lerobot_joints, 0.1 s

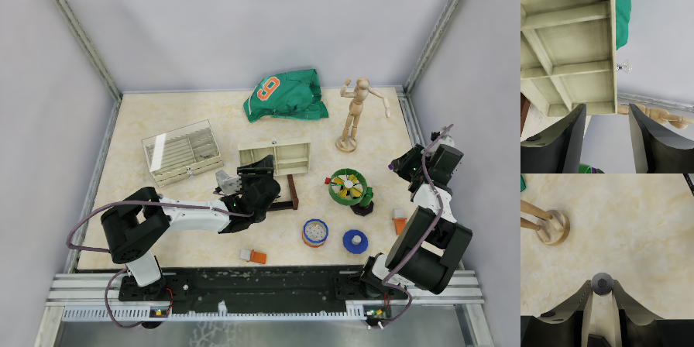R joints -32 77 39 4 -25 13, 345 -426 113, 85 -3 -53, -29 -86 -42, 18. L joints -62 99 50 21 -59 -113, 324 -21 157, 97 1 -24, 24 -2 97, 39. Camera -165 -23 952, 50 2 -87, 0 -100 -3
{"right_j1.pos": -32.0, "right_j2.pos": 77.0, "right_j3.pos": 38.8, "right_j4.pos": 3.6, "right_j5.pos": -25.3, "right_j6.pos": 13.1, "right_grip.pos": 21, "left_j1.pos": -62.0, "left_j2.pos": 98.5, "left_j3.pos": 49.8, "left_j4.pos": 21.3, "left_j5.pos": -59.5, "left_j6.pos": -112.9, "left_grip.pos": 46}

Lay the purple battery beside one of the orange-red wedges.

{"right_j1.pos": -27.1, "right_j2.pos": 73.1, "right_j3.pos": 45.0, "right_j4.pos": -11.4, "right_j5.pos": -24.5, "right_j6.pos": 31.6, "right_grip.pos": 0, "left_j1.pos": -59.7, "left_j2.pos": 87.4, "left_j3.pos": 45.4, "left_j4.pos": 4.2, "left_j5.pos": -50.8, "left_j6.pos": -102.3, "left_grip.pos": 47}
